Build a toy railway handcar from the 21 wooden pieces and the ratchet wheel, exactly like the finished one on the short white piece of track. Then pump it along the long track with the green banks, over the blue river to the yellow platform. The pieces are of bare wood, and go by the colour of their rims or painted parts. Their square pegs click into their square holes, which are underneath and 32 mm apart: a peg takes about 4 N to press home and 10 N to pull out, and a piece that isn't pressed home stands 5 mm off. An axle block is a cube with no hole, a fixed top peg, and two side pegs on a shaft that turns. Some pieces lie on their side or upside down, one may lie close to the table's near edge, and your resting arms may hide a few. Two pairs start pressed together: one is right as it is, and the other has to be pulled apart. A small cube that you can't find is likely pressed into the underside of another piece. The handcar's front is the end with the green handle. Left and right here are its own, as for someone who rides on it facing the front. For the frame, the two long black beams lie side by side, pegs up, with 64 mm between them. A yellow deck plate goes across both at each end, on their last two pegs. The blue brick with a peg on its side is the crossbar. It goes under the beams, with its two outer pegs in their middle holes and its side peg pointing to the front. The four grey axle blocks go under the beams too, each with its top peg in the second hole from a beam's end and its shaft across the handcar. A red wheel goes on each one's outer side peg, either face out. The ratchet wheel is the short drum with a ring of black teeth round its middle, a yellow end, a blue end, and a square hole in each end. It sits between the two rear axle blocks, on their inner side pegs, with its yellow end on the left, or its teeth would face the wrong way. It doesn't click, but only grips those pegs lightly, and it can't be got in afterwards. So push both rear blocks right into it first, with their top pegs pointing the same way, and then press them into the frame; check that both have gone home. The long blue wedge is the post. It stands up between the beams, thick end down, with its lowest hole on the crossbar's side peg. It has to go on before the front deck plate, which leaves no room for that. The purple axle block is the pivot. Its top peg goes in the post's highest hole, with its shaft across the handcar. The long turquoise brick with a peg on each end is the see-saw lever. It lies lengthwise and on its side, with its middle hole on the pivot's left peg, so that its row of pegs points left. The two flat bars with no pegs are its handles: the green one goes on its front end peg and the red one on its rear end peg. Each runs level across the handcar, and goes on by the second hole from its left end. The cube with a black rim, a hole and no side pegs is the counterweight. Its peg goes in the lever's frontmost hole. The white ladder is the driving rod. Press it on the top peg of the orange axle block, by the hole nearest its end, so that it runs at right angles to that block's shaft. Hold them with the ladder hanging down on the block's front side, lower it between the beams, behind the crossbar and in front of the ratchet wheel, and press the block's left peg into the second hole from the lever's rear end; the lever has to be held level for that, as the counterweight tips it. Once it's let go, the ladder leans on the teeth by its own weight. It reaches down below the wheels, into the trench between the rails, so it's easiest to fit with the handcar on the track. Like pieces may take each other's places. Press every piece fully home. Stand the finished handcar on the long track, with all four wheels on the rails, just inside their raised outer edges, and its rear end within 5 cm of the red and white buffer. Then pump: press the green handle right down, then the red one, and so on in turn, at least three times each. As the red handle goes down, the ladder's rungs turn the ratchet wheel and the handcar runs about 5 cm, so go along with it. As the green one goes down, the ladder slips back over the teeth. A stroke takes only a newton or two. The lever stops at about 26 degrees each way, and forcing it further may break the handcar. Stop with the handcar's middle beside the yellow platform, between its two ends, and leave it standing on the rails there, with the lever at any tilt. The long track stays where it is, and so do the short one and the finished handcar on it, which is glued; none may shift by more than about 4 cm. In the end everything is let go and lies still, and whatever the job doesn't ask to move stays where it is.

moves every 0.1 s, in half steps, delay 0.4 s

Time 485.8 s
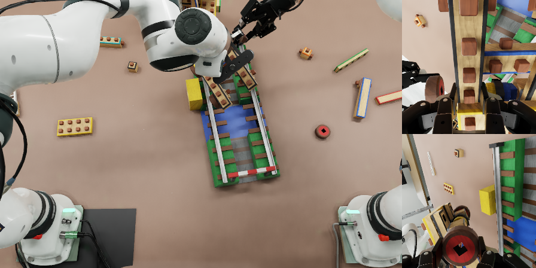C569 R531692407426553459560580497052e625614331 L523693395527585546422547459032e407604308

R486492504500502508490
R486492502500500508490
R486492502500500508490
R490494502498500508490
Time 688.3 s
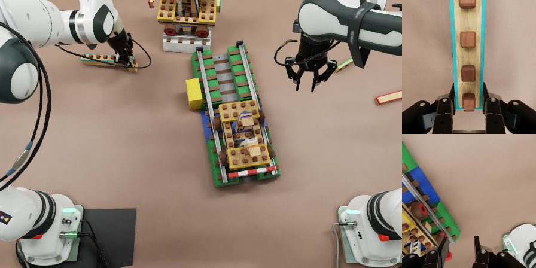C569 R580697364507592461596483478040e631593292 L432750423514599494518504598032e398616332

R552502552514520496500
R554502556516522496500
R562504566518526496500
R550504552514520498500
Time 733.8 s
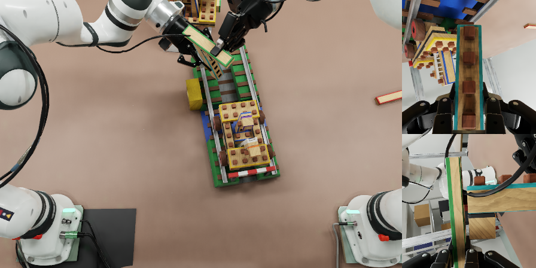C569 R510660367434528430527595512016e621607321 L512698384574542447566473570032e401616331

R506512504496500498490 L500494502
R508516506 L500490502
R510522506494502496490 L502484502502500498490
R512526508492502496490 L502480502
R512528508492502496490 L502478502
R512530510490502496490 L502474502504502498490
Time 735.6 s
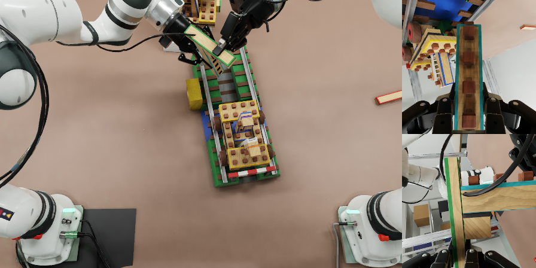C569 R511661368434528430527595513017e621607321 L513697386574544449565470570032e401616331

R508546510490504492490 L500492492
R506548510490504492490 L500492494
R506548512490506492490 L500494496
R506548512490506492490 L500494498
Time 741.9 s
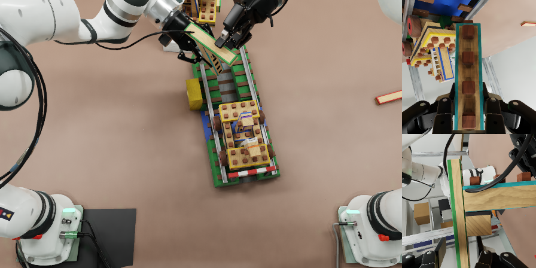C569 R513656369435528430527595514046e622606321 L513694385574543448566471569032e401615330

R518508524
R518508526
R518508524
R516508524
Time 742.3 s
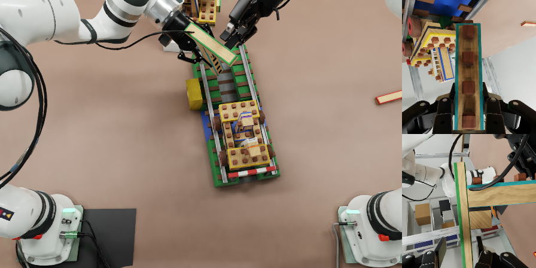C569 R516654371434528431527595513046e623606321 L513694385574543448566471569032e401615330

R514510524
R510512522
R508514518
R506516516
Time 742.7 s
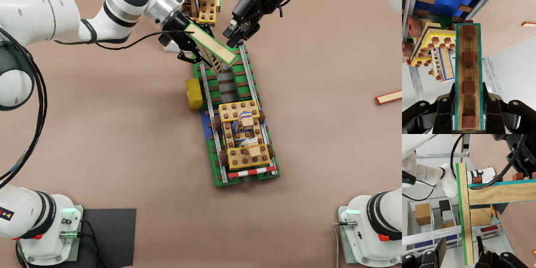C569 R518653373434528431527595514046e623606322 L512694385574543448566471569032e401615330

R506516516
R506514514
R506514514
R504512514
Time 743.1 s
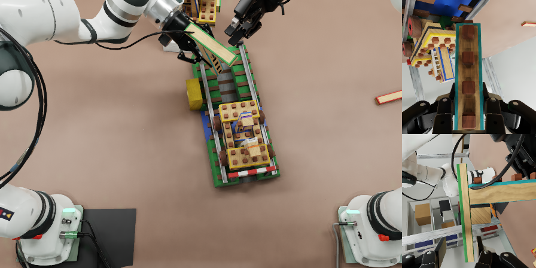C569 R519653374434528431527595514046e624607322 L512694385574543448566471569032e401615330

R502508510
R498504506
hold
R498496496
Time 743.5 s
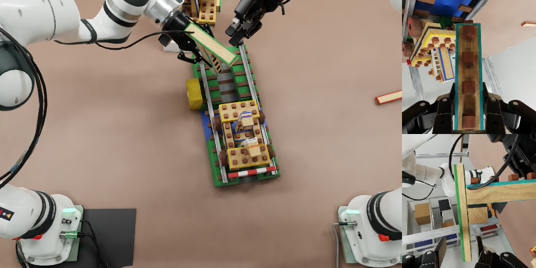C569 R520654375434529430527595514046e624607323 L512694385574543448566471569032e401615330

R498496494
R500496496
R502498496
hold
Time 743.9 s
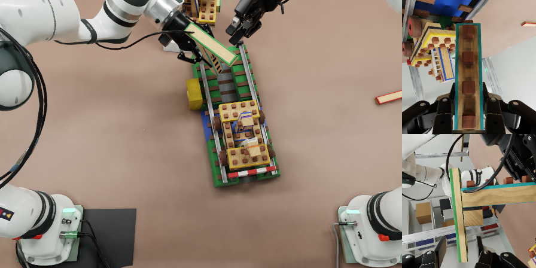C569 R520655376435528430526596513046e623609325 L512694385574543448566471569032e401615330

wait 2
R502500496
R502500496
R502500496 L492500472494496502490
R502500496 L486500446488492504490
R502500496 L474498408480486508490
R502500496 L470494382472480508490
R520502476512498500491 L462492354460470514490
R536504456524496502491 L456492334450464518490
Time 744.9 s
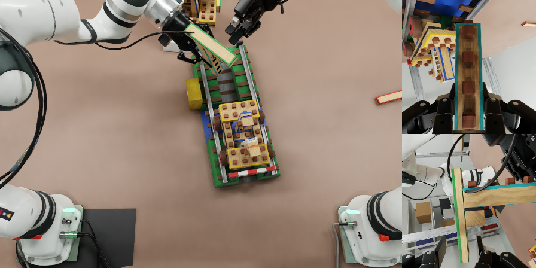C569 R520655376435528429526596513046e623609325 L512695384574543448566471569032e400614329

R554504434544494504491 L447494322438456522490
R564502420560492504500 L443496318428452526490
R570504414576486504500 L444498328422452528490
R572504412588482504500 L448498340418452528490
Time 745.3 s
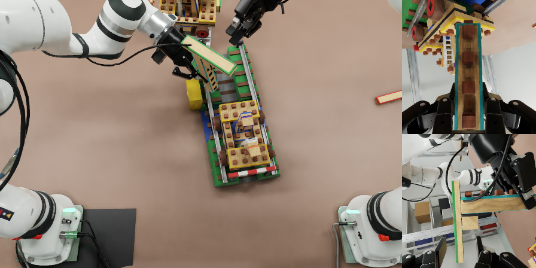C569 R521655375436529429527595515041e624608323 L508695369575539447562486577032e397607321

R568506416594476502500 L466496372414456526490
R564506420596470500500 L482492396412458526490
R554508428594464496500 L508490432408464522490
R544508436594460494500 L528486458406466520490
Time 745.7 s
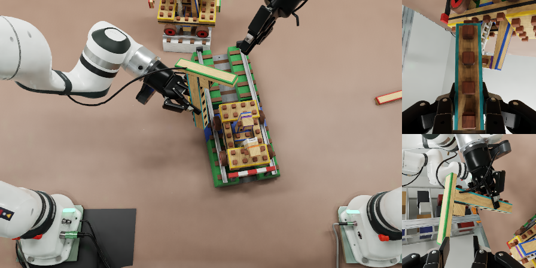C569 R529655365440547435525588541037e627599308 L502694343582529450545523586032e392597304

R536524444590454492500 L550490484404470516490
R532538448588450488500 L562496502404474514490
R528584454574454488500 L576520512404480512490
R524622460562458488500 L588546518404482510490
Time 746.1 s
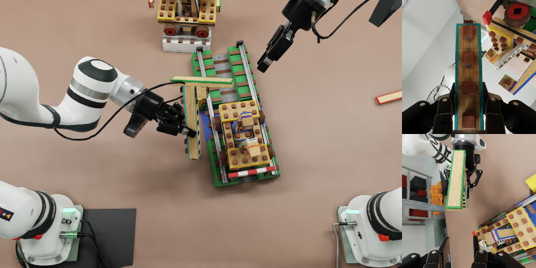C569 R539656354451575455518558579037e632592282 L499695327588520456522565573032e389594294

R522648468544468492500 L598572526416486506490
R520658476532474494500 L604590528428490504490
R516644482522480498500 L596574528450494500490
R510626486518482500500e512498508 L588552528468494498490
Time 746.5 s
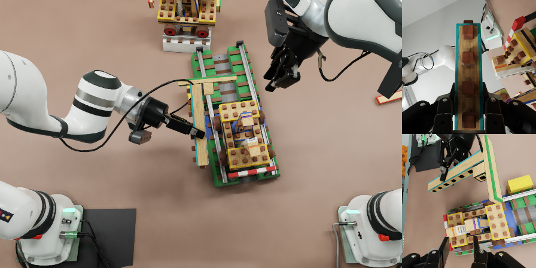C569 R543663346466592481501520598037e635593261 L505694325592510461506593537032e392595297

R498592488512486502500e508494518 L576526524482496496490
R482570488508488504500 L566508520488496498490
R470548492504488506500 L550500514492496498490
R462540498500490506500 L538500510494496500490
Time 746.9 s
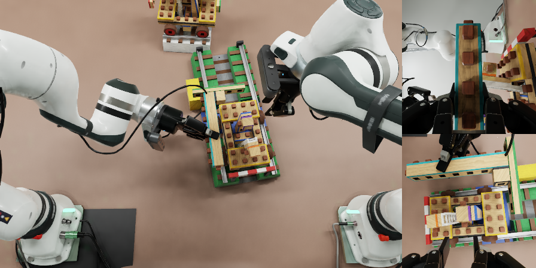C569 R548688342474596494492504600037e636594254 L515705327593502463501600507032e399603312

R462524500498490508500 L528504506496496500490
R462512500496492508500 L522506506496496500490
R464502500496492508500 L520508506496496500490
R464496500498492508500 L520508506496496500490
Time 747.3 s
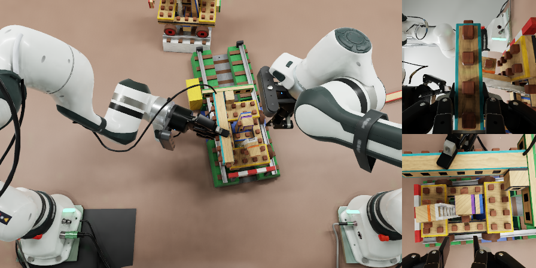C569 R550700340476597498489499599037e637594254 L522706329593499463502600502032e403607318

R464494500498492508500 L518508504
R466494500498492508500 L516506504
R468494498496494508500 L510504502
R474494500496496508500 L504502504
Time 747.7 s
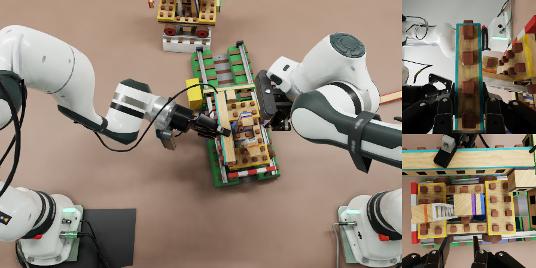C569 R550703340476597498489499599037e636594256 L523706330593499464502600502032e404607318

R482494502496498506500
R490496504
R496498502 L496498500
L496498500
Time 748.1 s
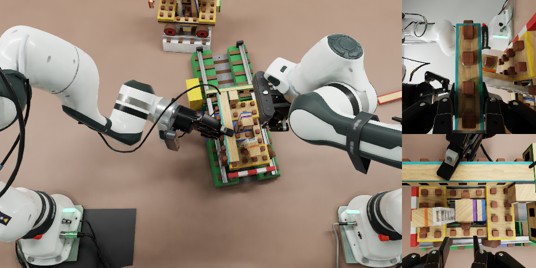C569 R547703340475597498486498599037e636593257 L525707330593498464502600500032e405609319

R502498496 L496498500
R502498496 L496498500
R504498496 L496498500
R504498498 L496498500
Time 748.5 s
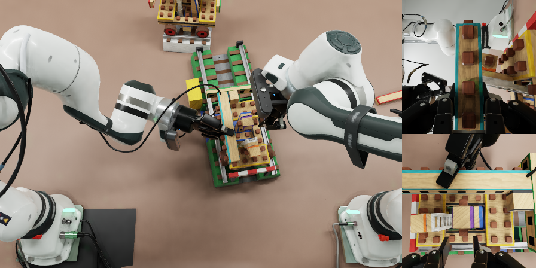C569 R545703341473596496485500599037e635593259 L526707330593498465502600500032e405609320

R504498498 L496498500
R504498498 L496498500
R504498498 L496498500
R504498498 L496498500
R502506500 L500496502
R502514500 L504496502
R500520502 L508496502500498502490
R500522502 L508496502
R498526502 L510494502
R494530500 L514492502
R492528500 L514492502
R492528498 L514492500
R492528500 L514492500
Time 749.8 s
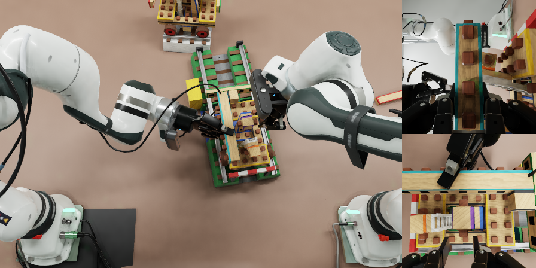C569 R545703340473596496485499599037e635593260 L526707331594498465502600500032e405609320

R494524500 L512494498
R494520500 L512494498
R494518500 L510496496
R494518500 L510496496
